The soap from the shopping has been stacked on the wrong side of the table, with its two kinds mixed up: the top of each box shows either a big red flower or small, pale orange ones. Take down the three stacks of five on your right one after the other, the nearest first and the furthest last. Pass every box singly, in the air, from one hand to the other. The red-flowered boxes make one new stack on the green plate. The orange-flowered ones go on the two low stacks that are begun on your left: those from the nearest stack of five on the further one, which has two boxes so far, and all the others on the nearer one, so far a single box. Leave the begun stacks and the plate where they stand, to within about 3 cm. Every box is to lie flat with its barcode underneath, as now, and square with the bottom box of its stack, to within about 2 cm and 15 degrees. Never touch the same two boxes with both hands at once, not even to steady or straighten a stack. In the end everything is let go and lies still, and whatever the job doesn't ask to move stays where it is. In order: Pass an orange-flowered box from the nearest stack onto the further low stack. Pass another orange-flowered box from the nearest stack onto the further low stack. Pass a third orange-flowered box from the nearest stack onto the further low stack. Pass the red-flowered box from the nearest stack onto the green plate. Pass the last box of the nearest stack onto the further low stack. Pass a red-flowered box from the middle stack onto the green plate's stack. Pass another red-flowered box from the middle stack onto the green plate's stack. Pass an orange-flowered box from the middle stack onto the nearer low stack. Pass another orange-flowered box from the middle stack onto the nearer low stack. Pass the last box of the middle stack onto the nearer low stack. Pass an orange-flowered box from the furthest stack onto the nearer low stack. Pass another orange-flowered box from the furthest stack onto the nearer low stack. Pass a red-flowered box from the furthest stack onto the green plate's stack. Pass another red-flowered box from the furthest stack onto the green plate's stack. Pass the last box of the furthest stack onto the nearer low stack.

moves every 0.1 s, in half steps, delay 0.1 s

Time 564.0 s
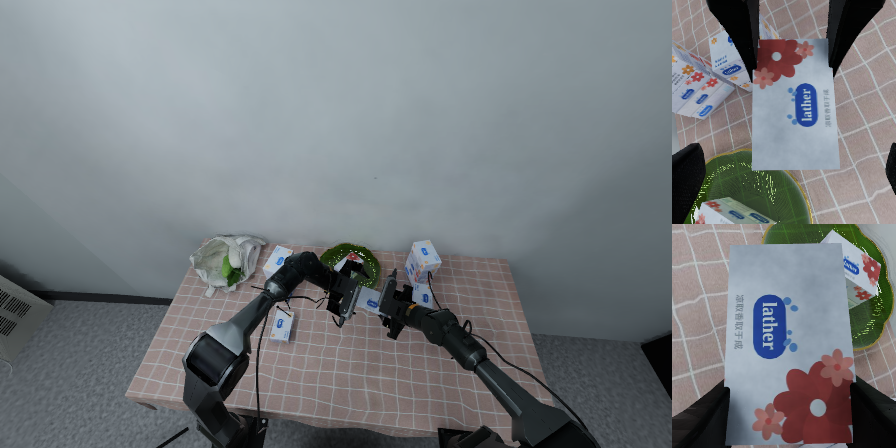C549 R536696339465577553537459584054 L517685341566575505460541418099

L533564516
L531552514498498496477
L529536510498496494477
L522518504498496494487
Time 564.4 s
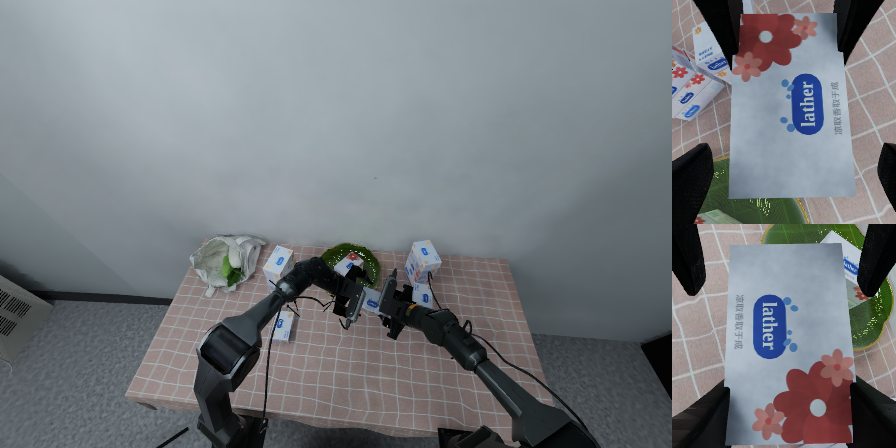C549 R536696339465577553537460584054 L521695343566575504460540417078

L516510503
L510502501498498496460
L506500502500498498460
L504498500500500498460
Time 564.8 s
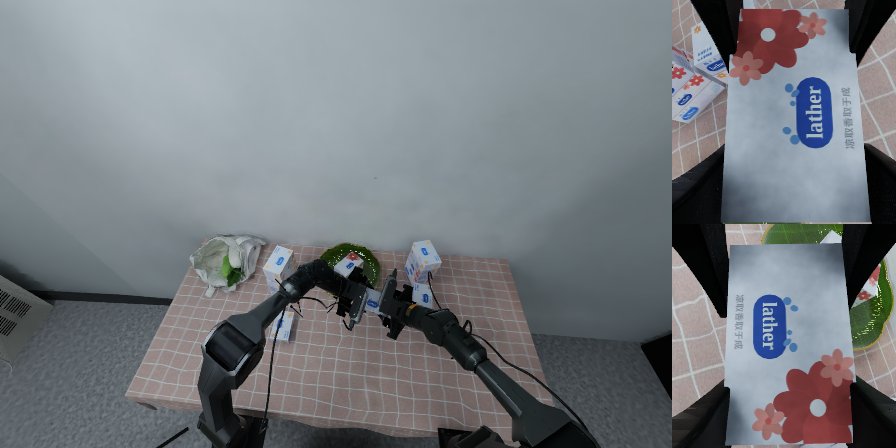C549 R536696339465577553537460584054 L523697344567574505461540417060

L504498498498500498460
L504498500498500498460
L504498500498500498460
R504500500502502502540 L504498500
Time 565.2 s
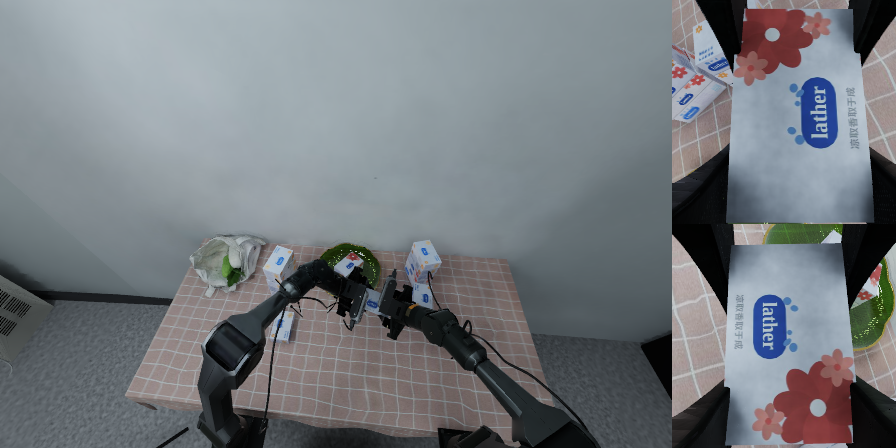C549 R536697339465578552536460584054 L523697344567574504461540417059

R506500500502502502540 L504498500
R518496493500508504540 L492498507498492498490
R529502484496512504520 L481492513498486496490
R539506479490526507500 L474494522492474497490
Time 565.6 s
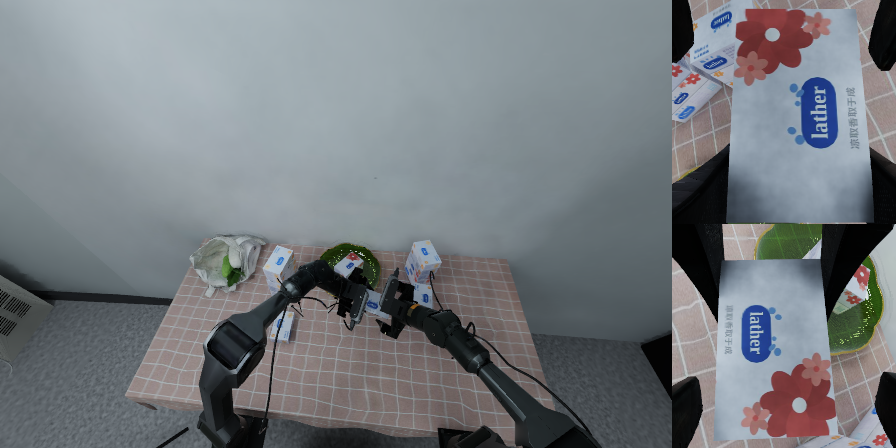C549 R537693339464575556540458581099 L523699343566575503462538415059

R545510481489536509500 L468492530490464495490
R549518484487542511500 L471490538488456495490
R551524486487544511500 L473492540488454495490
R552526492485544511500 L477494542488454495490
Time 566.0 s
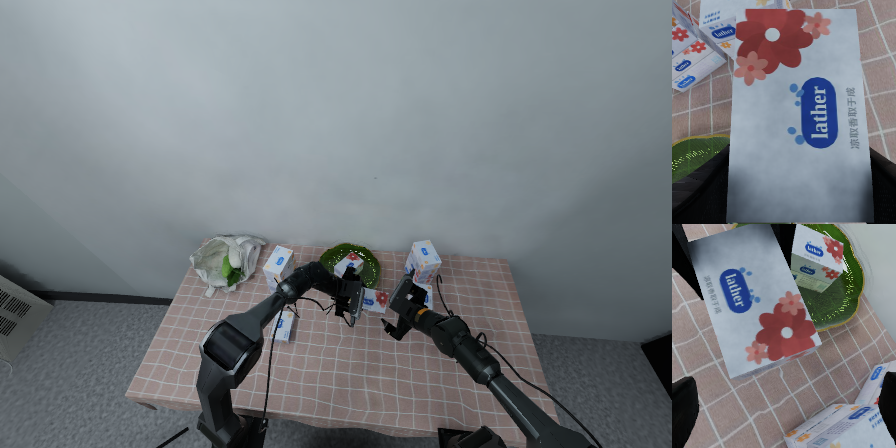C549 R544692337471574561560465572099 L519701347565575510479531407059

R552526496487546511500 L477496542488454495490
R552528500487546511500 L479498544488454495490
R552532500487546511500 L479500544488454495490
R552534502487546509500 L479504544488454497490
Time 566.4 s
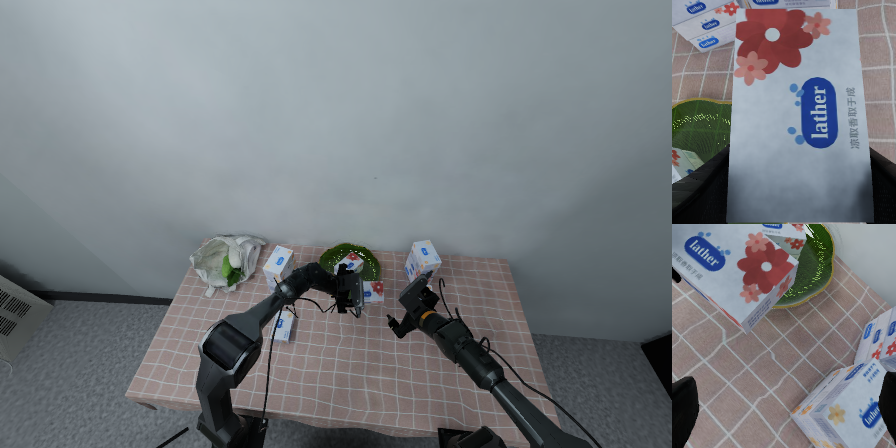C549 R550693338480574564579473555099 L518702352563575519502523403059

R552536502485546509500 L479508544488454497490
R552538504485546509500 L479512544488456497490
R551544506485546509500 L481514544488456497490
R551544506485546509500 L483514543488456499490
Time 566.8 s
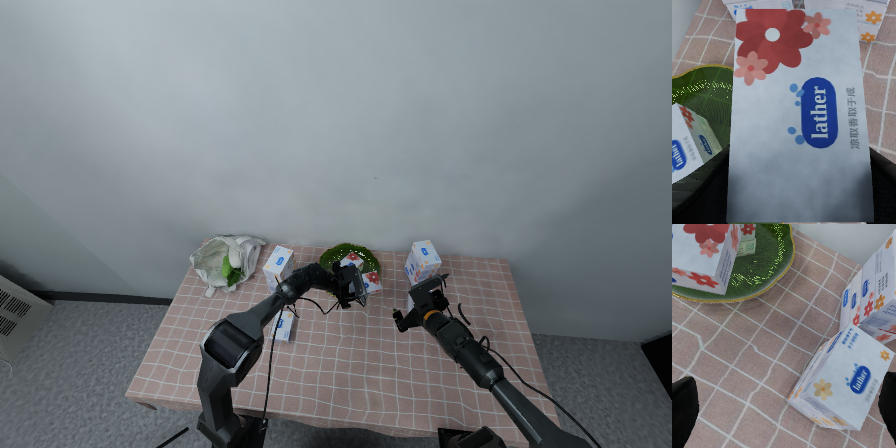C549 R557695339490575565592483535099 L516704358559576527525515404059

R551544508485546509500 L485512545488456499490
R551544508485546509500 L487506547488456497490
R549542508485546509500 L491502547490456497490
R545540511487546511500 L491500547492456497490
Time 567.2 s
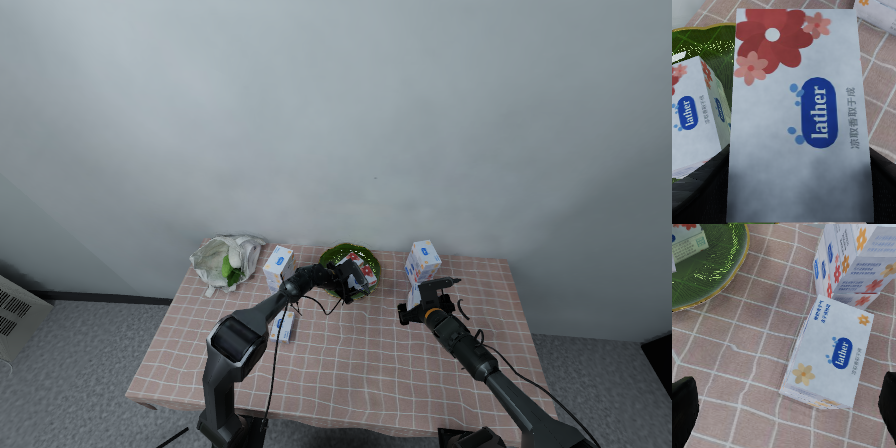C549 R563699341499578563599492511099 L514709363551580532547505412059

R543540511487544509500 L493500547492458497490
R534534505488532505500 L495494536498470496490
R528534502488526503500 L497492534500474496490
R524534500490522501500 L496492530502478496490
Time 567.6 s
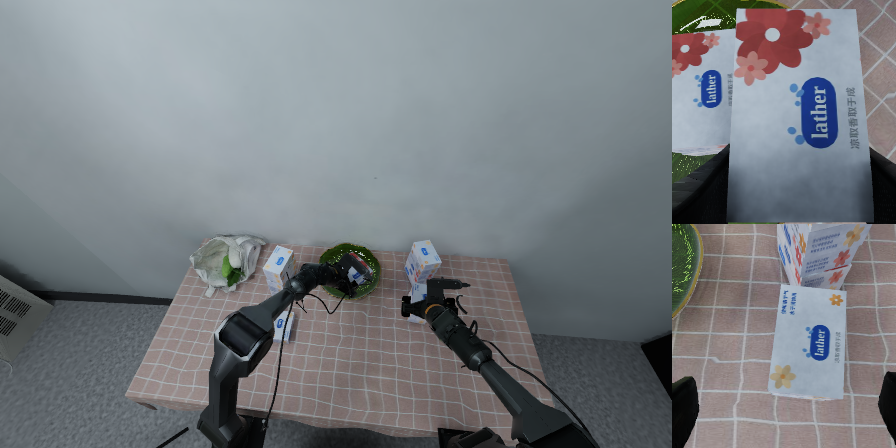C549 R566702343506580559600499491099 L513711367545582536563500422059

R522536500490522501500 L498490532500478496490
R520532499490518499500 L498488528502482498490
R518532499492510497500 L498486528504488498490
R516532499494504494500 L498486526506494500490
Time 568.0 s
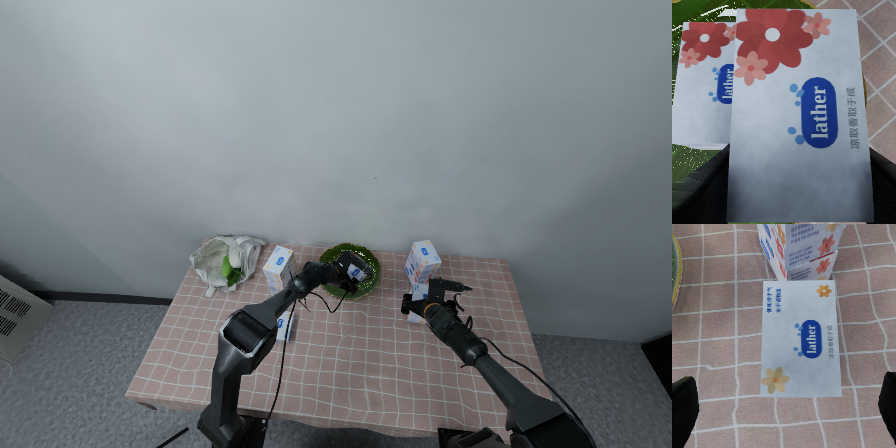C549 R568705343509582557598502482099 L512713370541583538571497429059

R514532501494502494500 L496486528506498500490
R512534499494500494500 L496484528506500500490
R510532495492500495500 L495484520506500500490
R510528493492500495500 L493482519506500500490
